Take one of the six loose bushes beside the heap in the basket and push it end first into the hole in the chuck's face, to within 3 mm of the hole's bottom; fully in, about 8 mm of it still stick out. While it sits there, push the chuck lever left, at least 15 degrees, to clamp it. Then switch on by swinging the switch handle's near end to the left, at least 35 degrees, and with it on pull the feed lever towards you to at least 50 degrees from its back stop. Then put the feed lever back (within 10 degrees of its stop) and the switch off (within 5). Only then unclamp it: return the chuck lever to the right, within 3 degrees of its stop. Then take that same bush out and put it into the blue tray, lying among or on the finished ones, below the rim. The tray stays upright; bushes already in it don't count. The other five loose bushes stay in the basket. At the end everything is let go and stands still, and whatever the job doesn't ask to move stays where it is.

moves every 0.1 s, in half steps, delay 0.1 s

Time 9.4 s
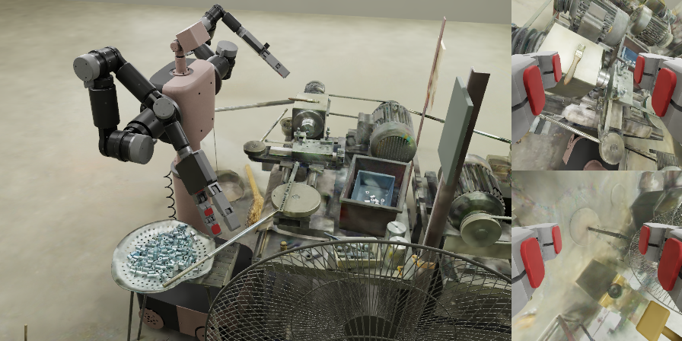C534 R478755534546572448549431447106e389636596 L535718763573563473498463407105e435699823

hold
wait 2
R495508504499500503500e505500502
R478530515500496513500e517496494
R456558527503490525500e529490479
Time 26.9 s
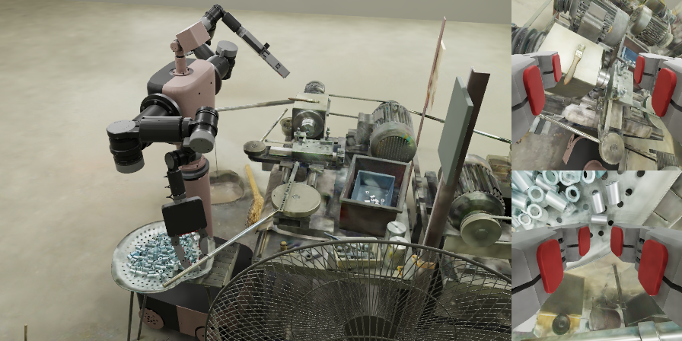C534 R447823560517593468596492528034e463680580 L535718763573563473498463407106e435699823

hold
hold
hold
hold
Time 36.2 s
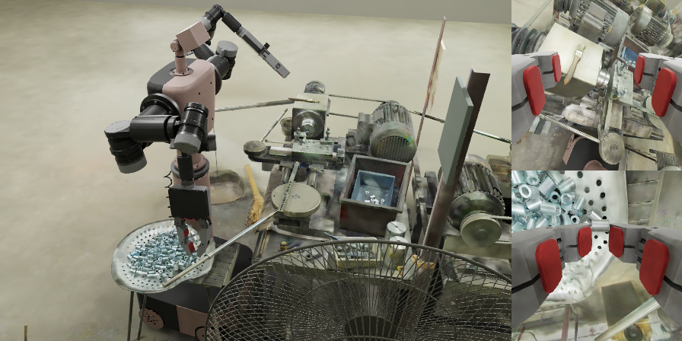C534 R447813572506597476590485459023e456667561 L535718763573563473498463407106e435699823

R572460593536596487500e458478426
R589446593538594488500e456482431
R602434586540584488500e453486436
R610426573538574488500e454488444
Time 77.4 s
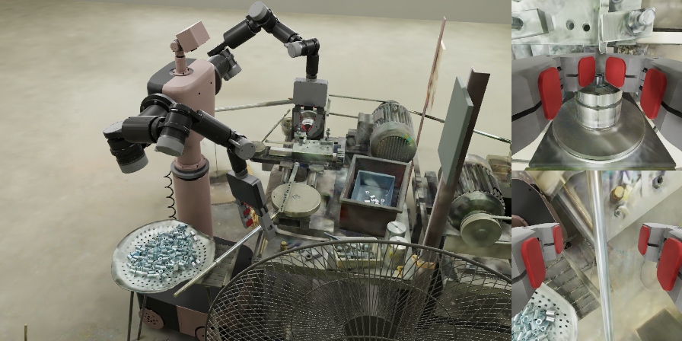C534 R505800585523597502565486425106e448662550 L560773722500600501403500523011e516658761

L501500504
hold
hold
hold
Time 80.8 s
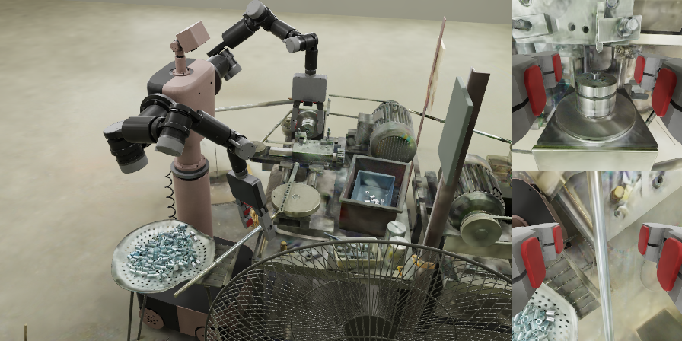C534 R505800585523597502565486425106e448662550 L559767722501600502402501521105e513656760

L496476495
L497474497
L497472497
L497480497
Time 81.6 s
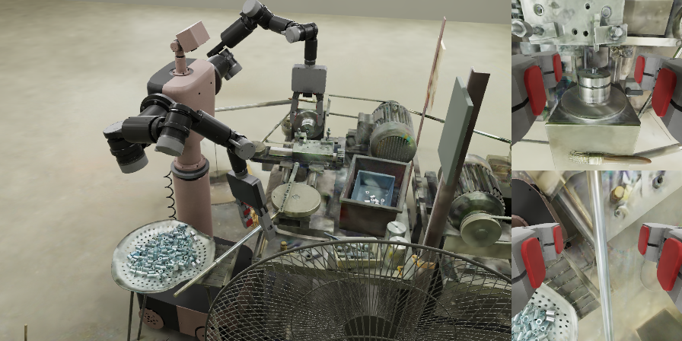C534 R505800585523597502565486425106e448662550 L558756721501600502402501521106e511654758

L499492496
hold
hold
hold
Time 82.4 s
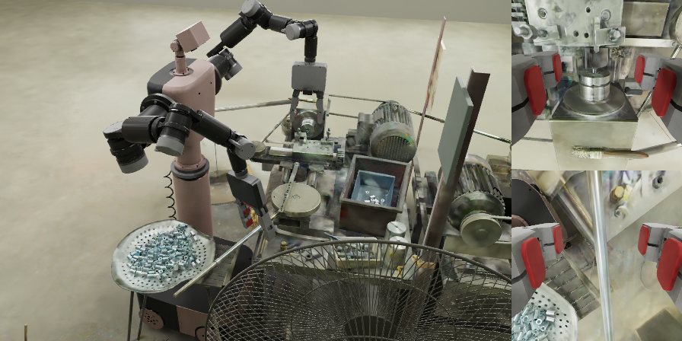C534 R505800585523597502565486425106e448662550 L558754721502600501402501522106e510653758

L504496511501498497500e496496506
L516482543504486494500e486486520
L526462584507472489500e475476537
L530446623508460482500e460466559
L525434655510448479500e444462574
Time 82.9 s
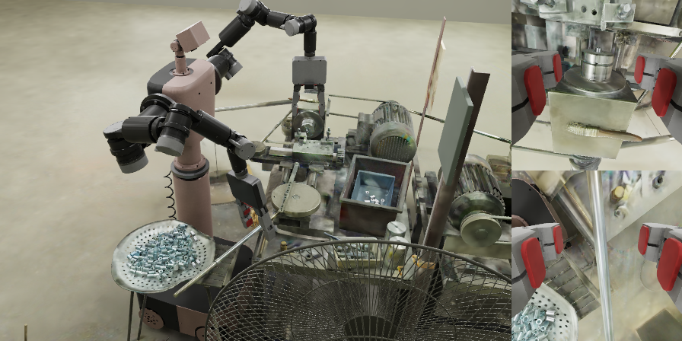C534 R505800585523597502565486425106e448662550 L561748733507600506400506507106e506650764

L510430679507436478500e431466585
L486440697504428477500e416474597
L459456704501424480500e405488603
L434478692494420483500e400504607
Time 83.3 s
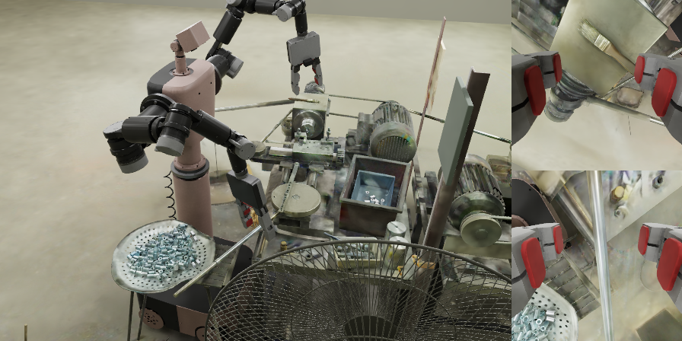C534 R505800585523597502565486425106e448662550 L560735773517597517412523459106e490644782

L411510675489420487500e399522607
L395540649484424491500e401540602
L390566612482428496500e408556593
L391588574479436501500e426568582
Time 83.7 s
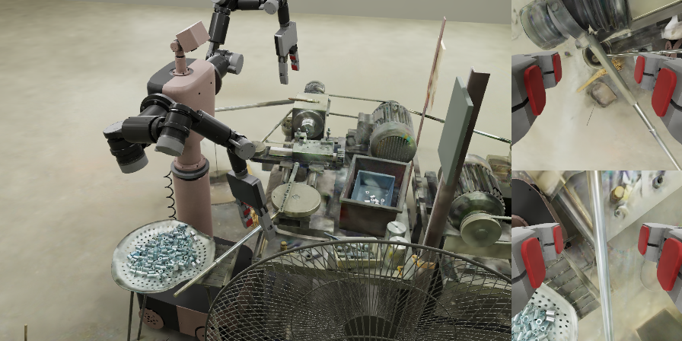C534 R505800585523597502565486425106e448662550 L540740809513597519453523415106e470649804

L399598543478444504500e434574571
L412598515479454508500e449576559
L428588496482464509500e466570546
L446574486484472508500e474560535
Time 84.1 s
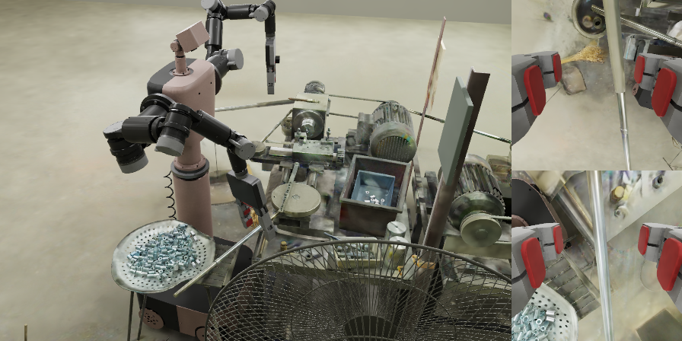C534 R505800585523597502565486425106e448662550 L519760817504600507491507401106e457664818

L464554483489482504500e483546523
L481532488494492502500e490528512
L492510496e498510505
hold
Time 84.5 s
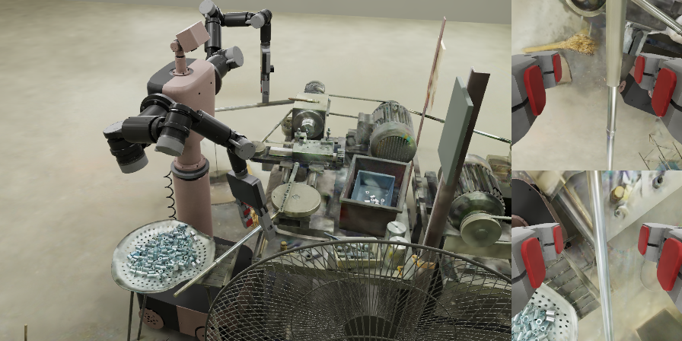C534 R505800585523597502565486425106e448662550 L512770814500600500502501400106e453672823

hold
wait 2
L500512500
L501524502
L499528503
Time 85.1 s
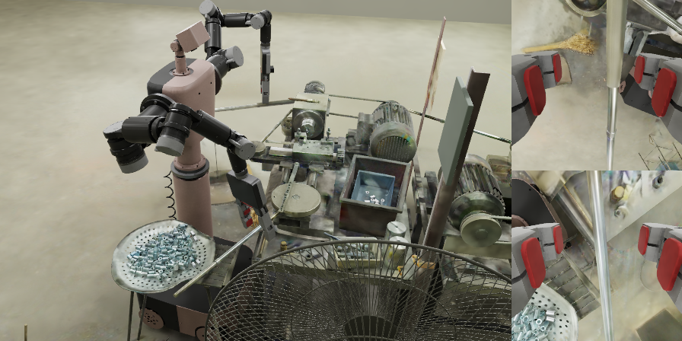C534 R505800585523597502565486425106e448662550 L512772815500600501502501400106e453673824

L498526501
L499522509
L498518518
L499516522
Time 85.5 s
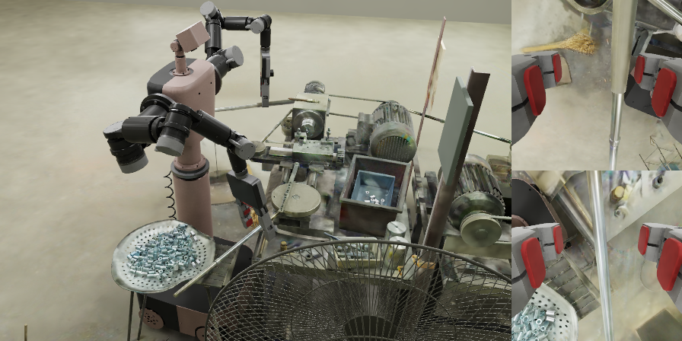C534 R505800585523597502565486425106e448662550 L511777816500600501503501400106e453676825

L499518522498502501500
L499518520
L499514515
L501506519500504500500
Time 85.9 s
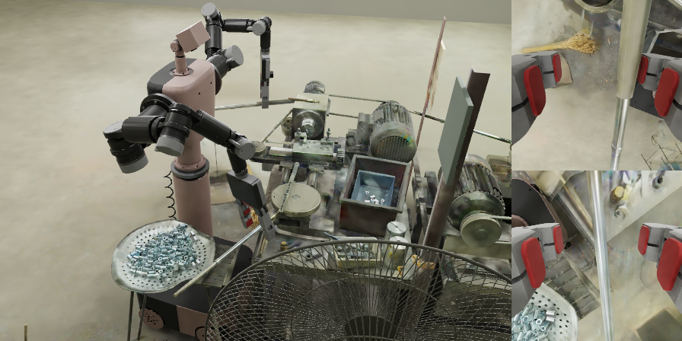C534 R505800585523597502565486425106e448662550 L511781821499600500502500400106e452679826

L503500525500506500500
L503500526500504500500
L503500526500504500500
L503500526500506500500
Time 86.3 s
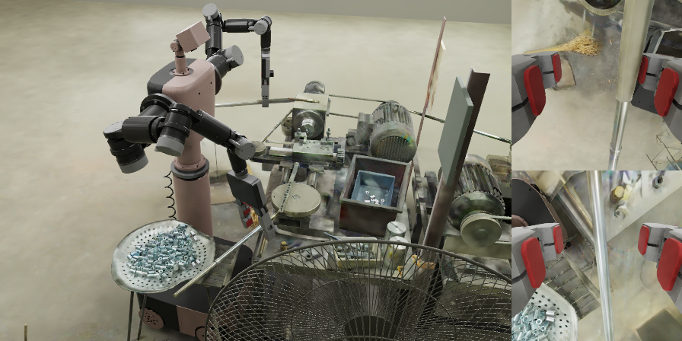C534 R505800585523597502565486425106e448662550 L513781826500600500497500400106e453680827

L503500526
L503500526500504500500
L501502521
L504502522500504500500
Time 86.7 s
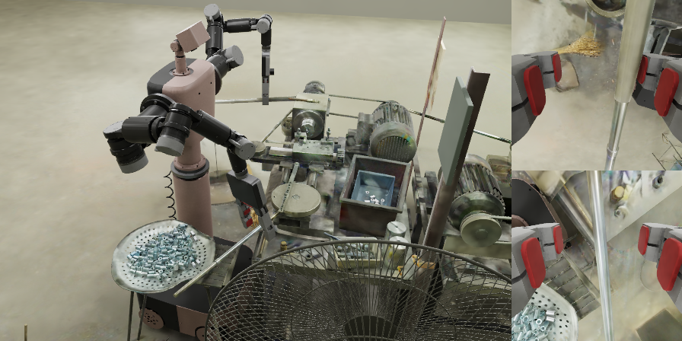C534 R505800585523597502565486425106e448662550 L513781831500600500494500400106e454681827

L507500525500506500500
L507500525500506500500
L507500525
L505500526500504500500
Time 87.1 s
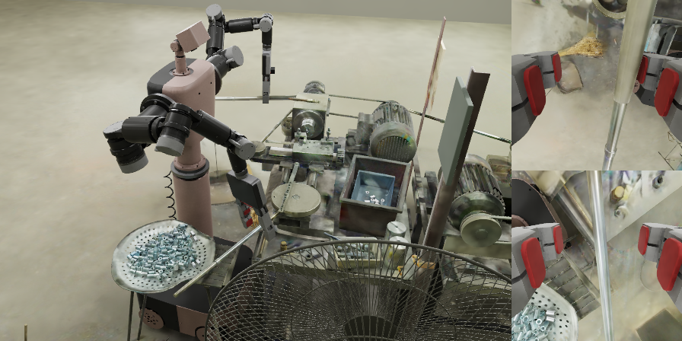C534 R505800585523597502565486425106e448662550 L515781837500600500490500401106e456682828

L506500528500506500500
L507500525500506500500
L506500523
L507500525500504500500
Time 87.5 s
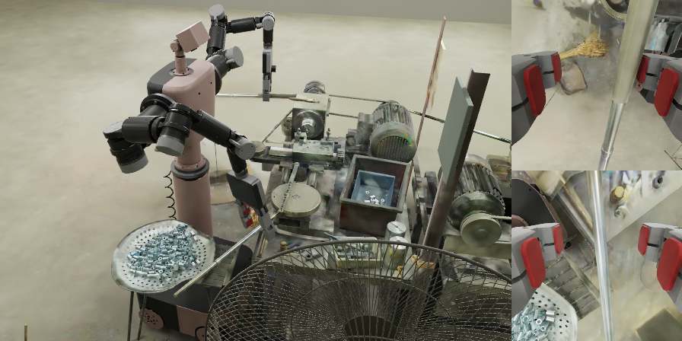C534 R505800585523597502565486425106e448662550 L516781843500600500486500401106e458683829

L507502525500506500500
L506502523500506500500
L503490508
L499478492
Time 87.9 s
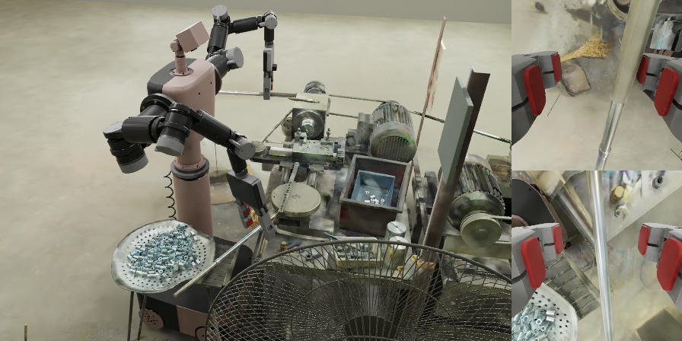C534 R505800585523597502565486425106e448662550 L517781847500600500482500402106e461684829

L498474488
L498476490
L498476494
L499474496
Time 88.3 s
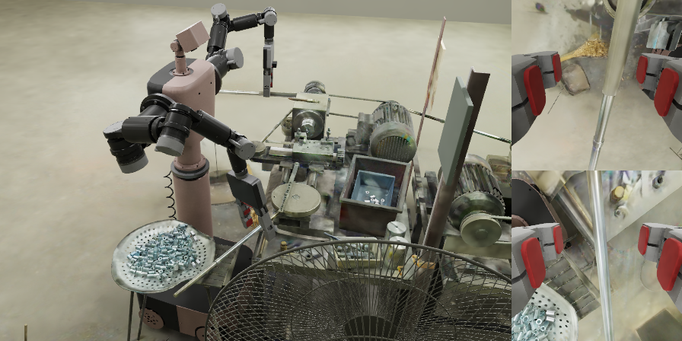C534 R505800585523597502565486425106e448662550 L517776846500600500482500402106e461681828

L499472498
L501472497
L501472497
L499472498
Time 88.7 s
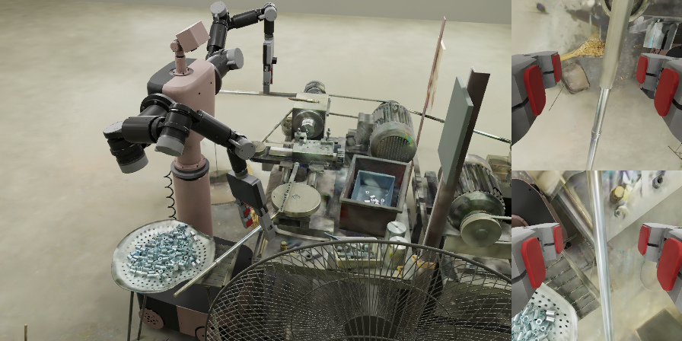C534 R505800585523597502565486425106e448662550 L517770845500600500482500402106e461678827

L499484498
L500496500
hold
hold
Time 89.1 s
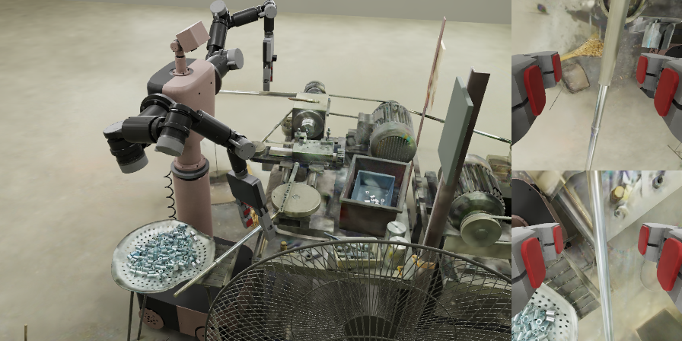C534 R505800585523597502565486425106e448662550 L517767845500600500482500402106e461676826

hold
L503498497502502499500e501496497
L514492486504506499500e498488494
L525486474507514495500e497478491
L530482459509520495500e490470484
L524484444511524496500e489462481
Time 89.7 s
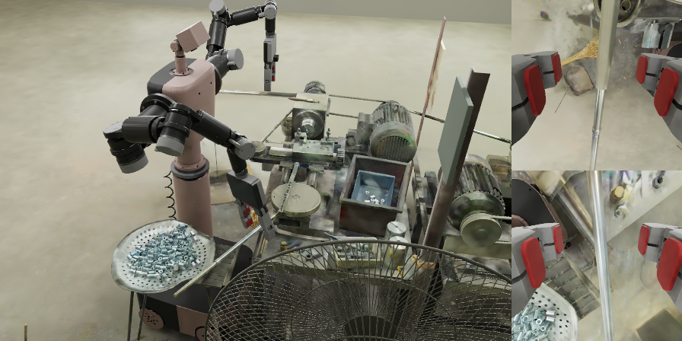C534 R505800585523597502565486425106e448662550 L520765840502600504474504403106e461673824

L518488434511526496500e485458476
L504494428512528498500e483456472
L488506426511528502500e485456469
L466518431513526506500e486456467
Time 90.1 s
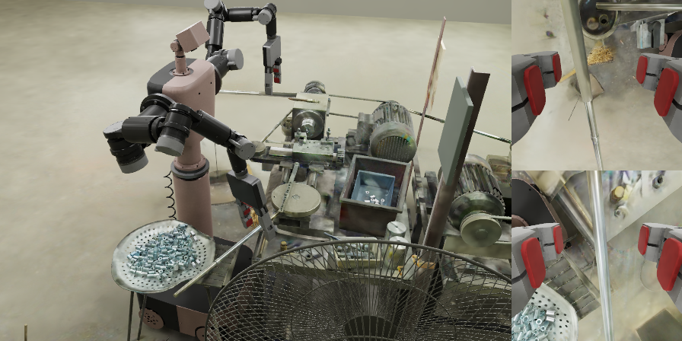C534 R505800585523597502565486425106e448662550 L523763825506599511456512411106e457664819

L450526444512522509500e484458463
L439530456510520511500e485462465
L433530469510514511500e488468468
L437528485510510511500e490474472
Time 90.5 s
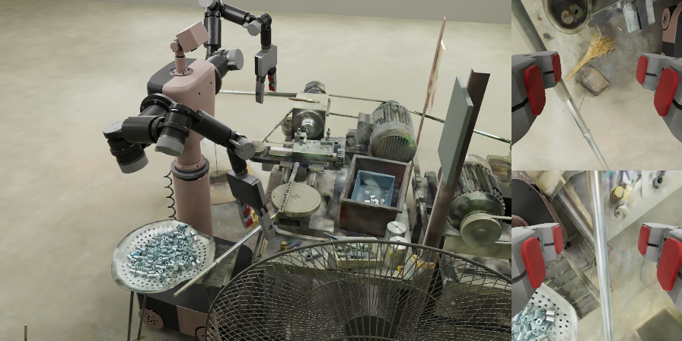C534 R505800585523597502565486425106e448662550 L512769813502598518441516421106e454656812

L449520493508508510500e494482479
L470510498504504505500e496490489
L490504502e496496495
hold
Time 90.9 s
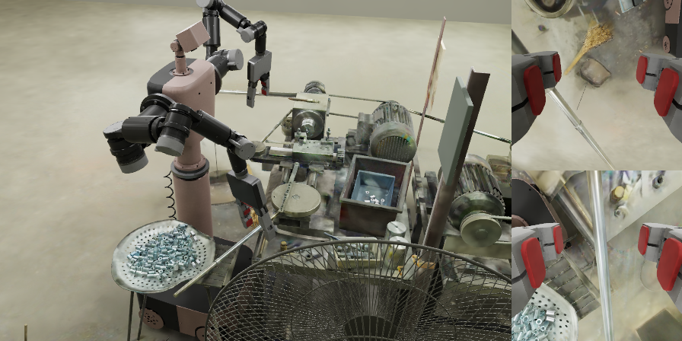C534 R505800585523597502565486425106e448662550 L503773811497597522437516424106e453652808

hold
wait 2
L508508497499498498500e503502503
L526528495494492494500e510512516
L542554491485486488500e516526532
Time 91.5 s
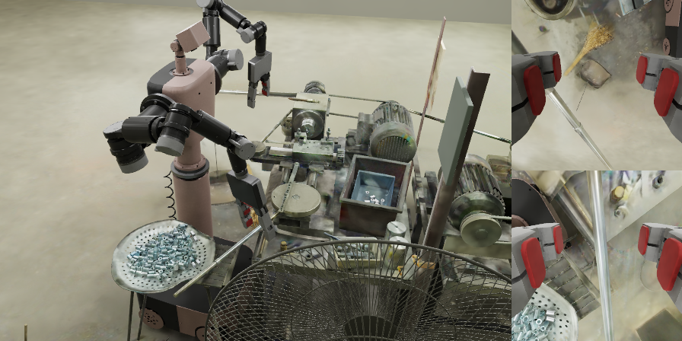C534 R505800585523597502565486425106e448662550 L505774811499598521438516423106e454653809

L553578487480480486500e518540544
L556596484476476485500e527554552
L547612477474476486500e525564552
L529620468475478490500e527570550
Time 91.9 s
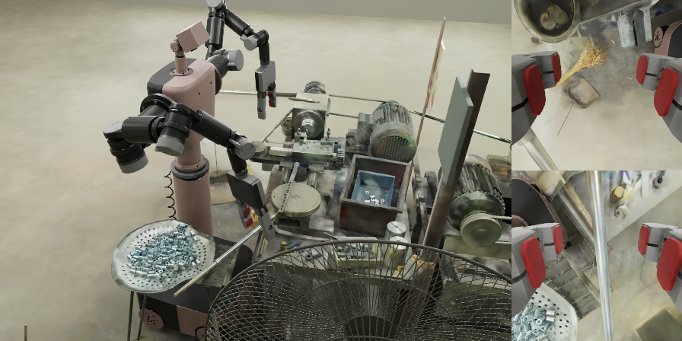C534 R505800585523597502565486425106e448662550 L518792808508599506453509412106e458662818

L511624454472480493500e525574546
L491618441473482497500e520574537
L475606437475488501500e515568531
L465584434477492502500e510556522
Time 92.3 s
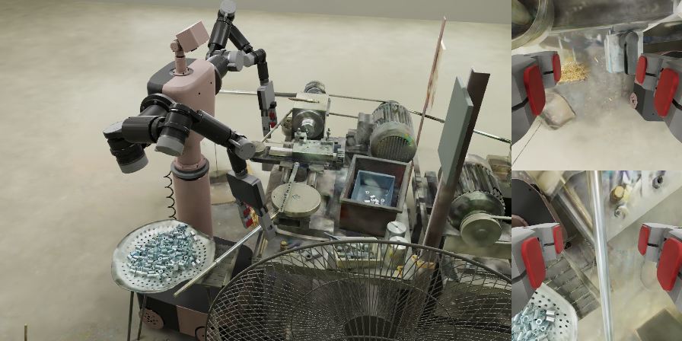C534 R505800585523597502565486425106e448662550 L520817798514598488466494406106e463677827

L465560440482494502500e505544515
L477534466490498502500e503526508
L489514487e501510502
L497502499
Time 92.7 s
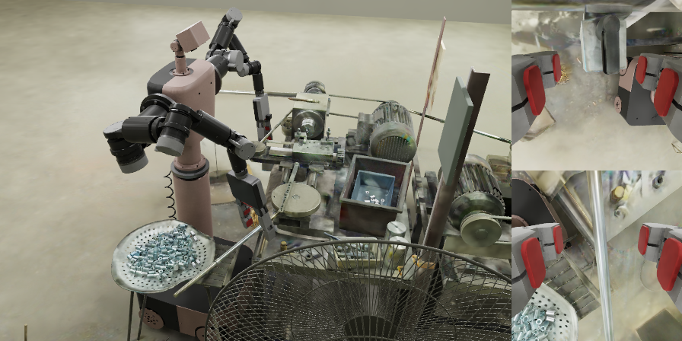C534 R505800585523597502565486425106e448662550 L515828788514597478470483406106e464685830

hold
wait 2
L498512501
L499524503
L498528501
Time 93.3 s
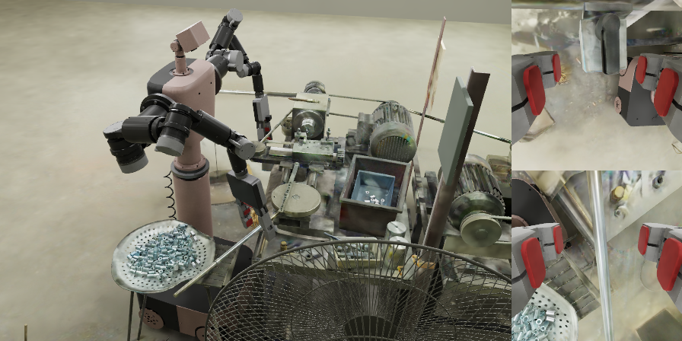C534 R505800585523597502565486425106e448662550 L514830788514597478469483406106e464687830

L500526500
L501518508503500501500
L502512516504500501500
L504508516506500498500
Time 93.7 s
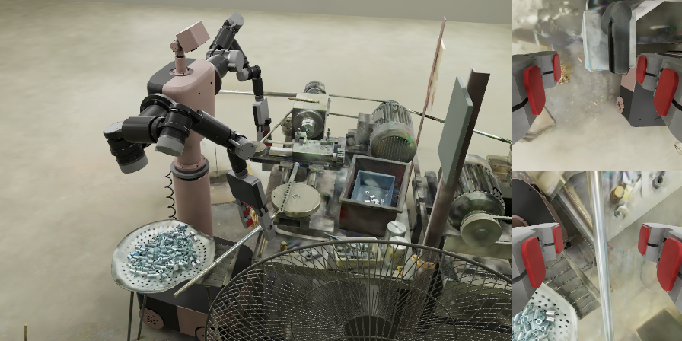C534 R505800585523597502565486425106e448662550 L514835790513597480469484406106e464691831

L502508516
L501508515504500499500
L501508515
L502506510503500501500e508500499
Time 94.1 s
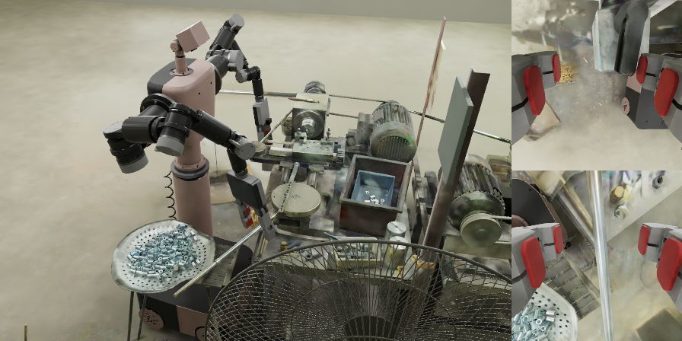C534 R505800585523597502565486425106e448662550 L515837793515597483469488406106e464692832

L502506510504500501500
L499502509
L501498508
L503498509502500499500
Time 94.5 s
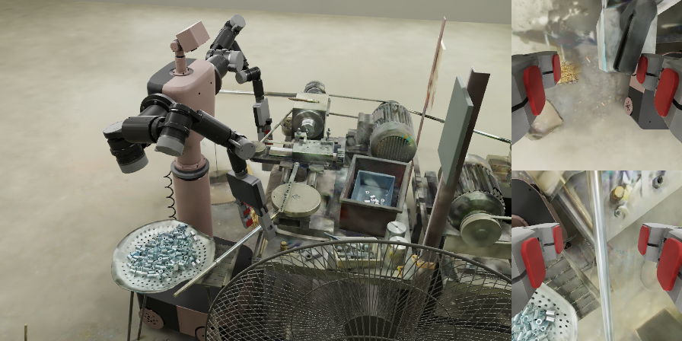C534 R505800585523597502565486425106e448662550 L515837795515598485469490405106e465693832

L503500508
L500500506502500499500
L501498508
L501498508502500499500
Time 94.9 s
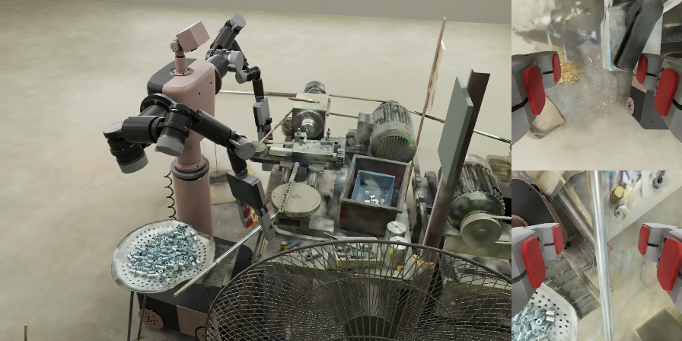C534 R505800585523597502565486425106e448662550 L516837797515598486469491405106e465692832

L502500506
L501500504503500501500
L501498504
L501498504e510490498
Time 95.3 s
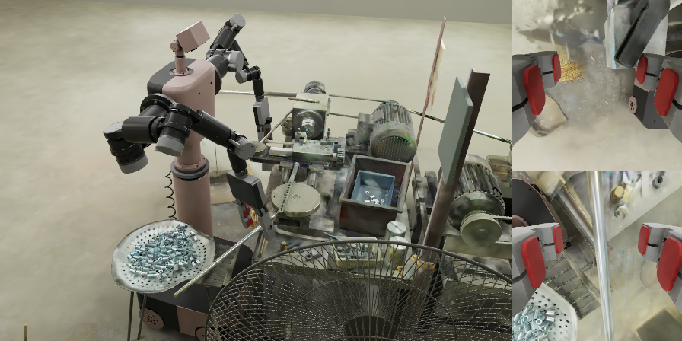C534 R505800585523597502565486425106e448662550 L516837799515598488469493405106e465692831

L499500504502498499500e510490498
L496502506
L502500506
L501500504502502499500
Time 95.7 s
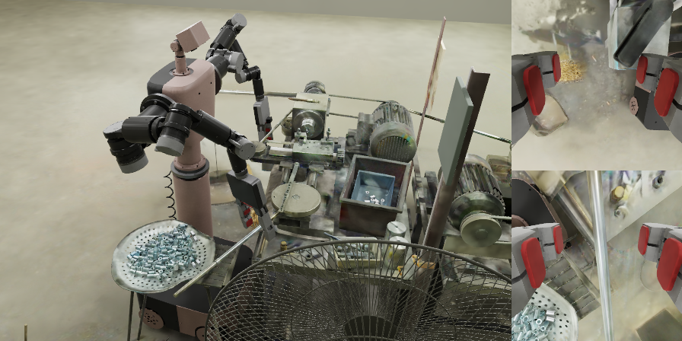C534 R505800585523597502565486425106e448662550 L516837800515598489470494405106e466691831

L499498504
L502498506
L501500504
hold
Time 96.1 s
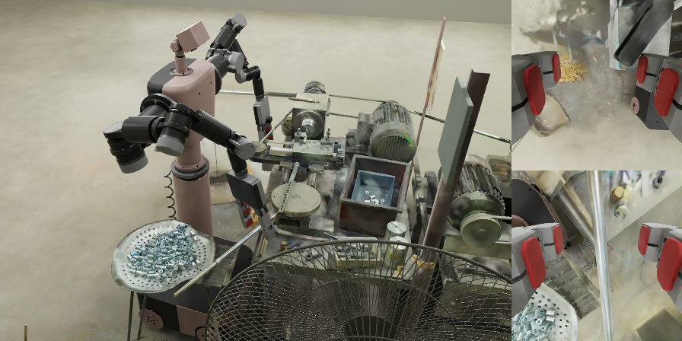C534 R505800585523597502565486425106e448662550 L516837800515598489469494405106e466690831

hold
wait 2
R500500500500500500460 L501500502
R500500500501500502460 L501500504
R490500508503506501460
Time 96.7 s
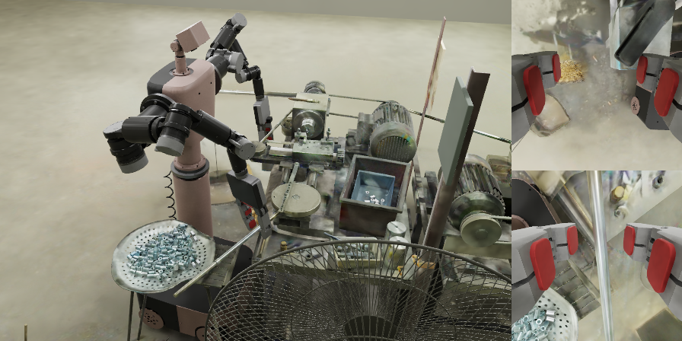C534 R505800585523597502565486425063e448661551 L516837800515598489469494405106e466690831

R483500517502510499465 L501500502
R479500518503510501500
R478500516504510501506 L499500503
R489500510503506501500
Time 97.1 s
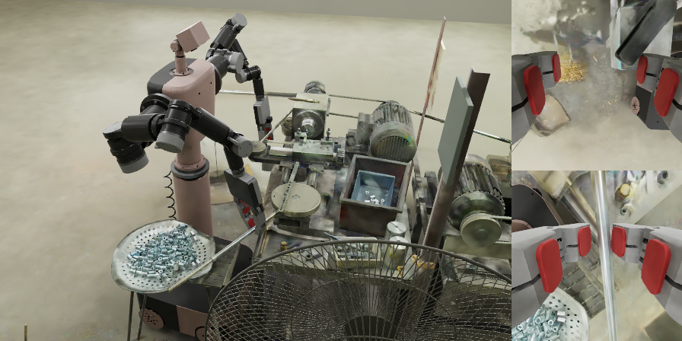C534 R501800588523597502560488421028e448660552 L516837801515598489469494405106e466690831

R486502514503504501500
R484500521504508501500
R482500519503510501500
R482500519503510501500
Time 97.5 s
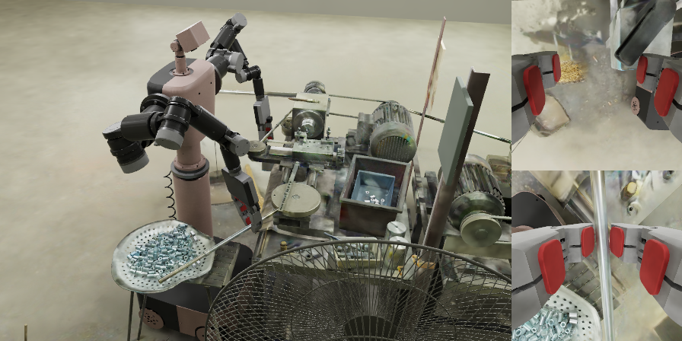C534 R499800592523597503555490417025e447658554 L517837801515598489469494405106e466690831

R490500512503506501500
R490500514503506501500
R484500521504508501500
R483500523504510501500 Le510494498
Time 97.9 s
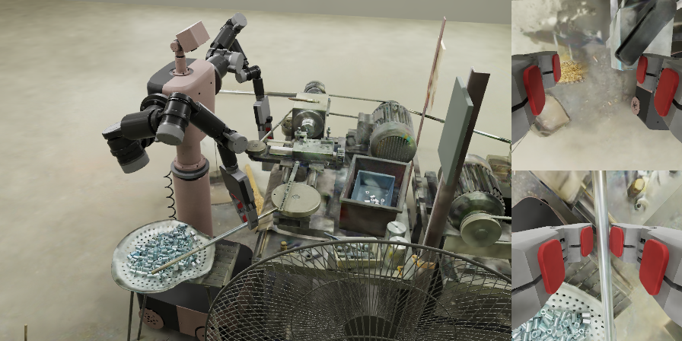C534 R496800595522597504550492414024e447657557 L517837801515598489469494405106e466690831

R485500523503510501500 Le510492498
R492500514
R490500514503506501500
R487500522505510502500
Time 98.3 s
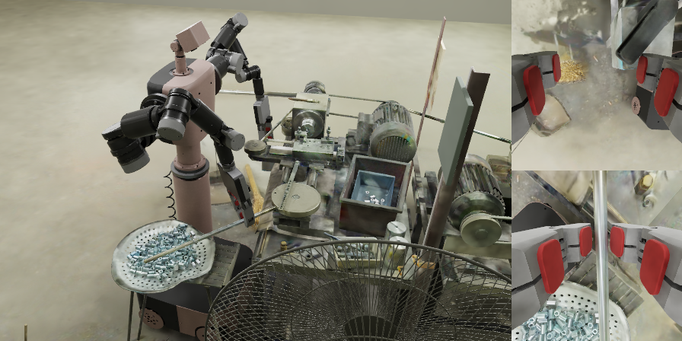C534 R493800599522597505545494411026e447655561 L516837801515598489469495405106e467689831

R487500524505510502500
R488500526504510501500
R492500514
R491500516501504502500
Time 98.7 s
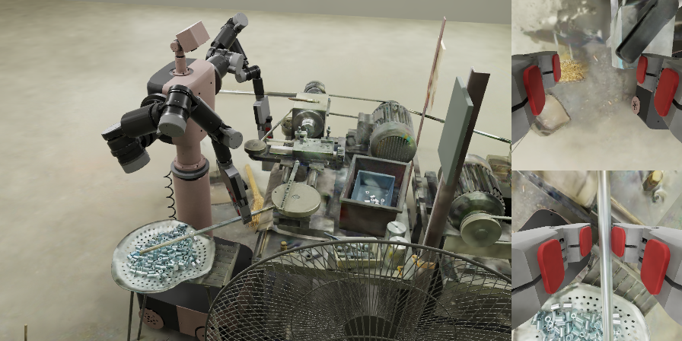C534 R491800604522597507538498407028e446654564 L516837801515598489469495405106e468689831

R490500525503510503500
R491500527505510502500
R490500525505508502500
R493500515503506501500
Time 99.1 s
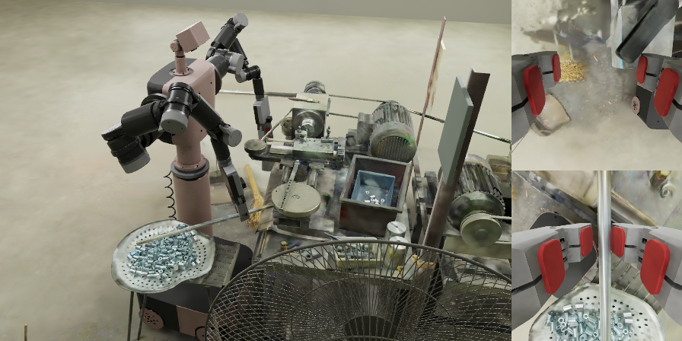C534 R489800609521597508532501405028e447653567 L516837801515598489469495405106e468689831

R494500517503506501500
R494500524503508501500
R492500526503510501500
R491500527503510503500 Le510494498
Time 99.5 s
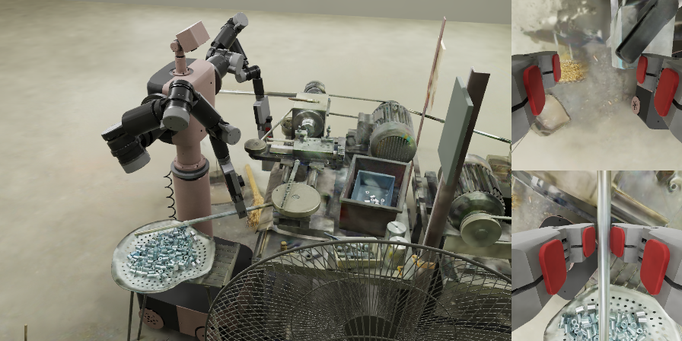C534 R487800613521597508526503403026e447653570 L516837801515598489469495405106e468689831

R495500517503506501500 Le510494498
R496500518503506501500
R496500525503508503500
R497500527503508503500
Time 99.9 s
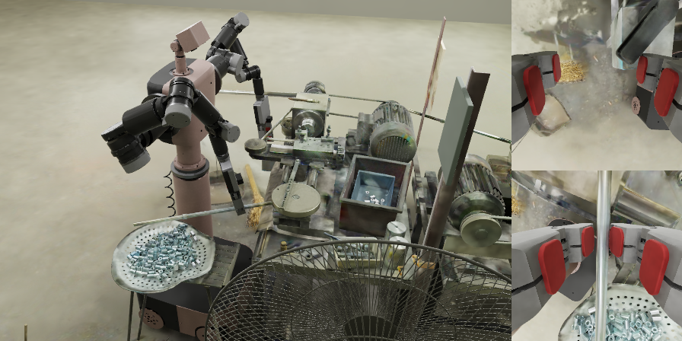C534 R486800617520597509519505402024e447653574 L516837801515598489469495405106e468688831

R496500525503508501500
R496500518503506501500
R496500518503506501500
R501500519503506501500
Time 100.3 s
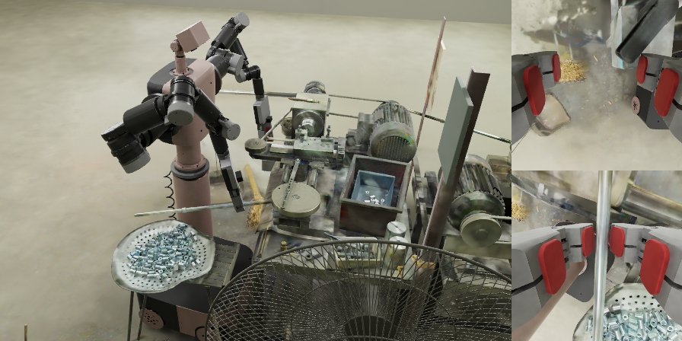C534 R485800622520597510513508401025e447653577 L516837801515598489469495405106e469688830

R499500515503504501500
R497500516503504501500
R498500513501504502500
R498500513501504502500
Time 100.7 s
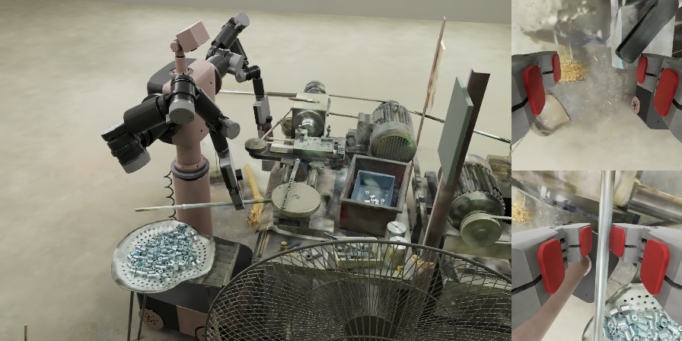C534 R485800626520597511510509401027e447653579 L516837801515598489469495405106e469688830

R498500513503504501500
R500500511
R499500509501504502500
R499500509 Le509494497
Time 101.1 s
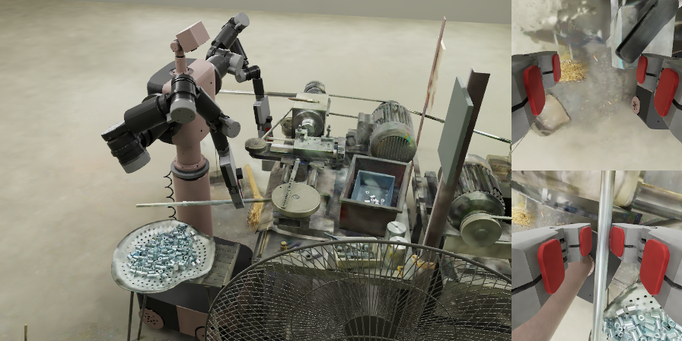C534 R486800628520597511507510401028e447653581 L516837801515598489469495405106e469688830

R499500509 Le509494497
R499500509502502499500
R501500508
R499500504
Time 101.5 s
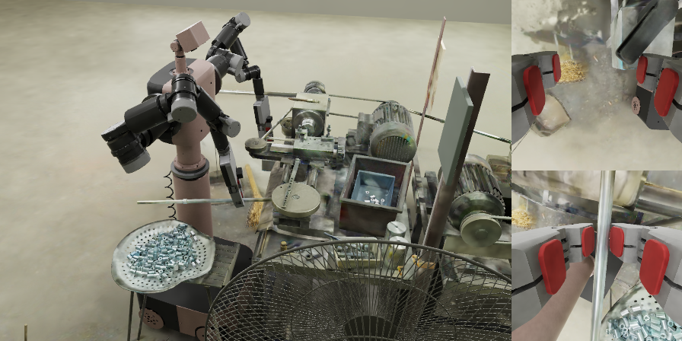C534 R485800629520597512505511401026e447653582 L516837801515598489469495405106e470687830

R498500507501502502500
R500500506
R499498504
R500498506
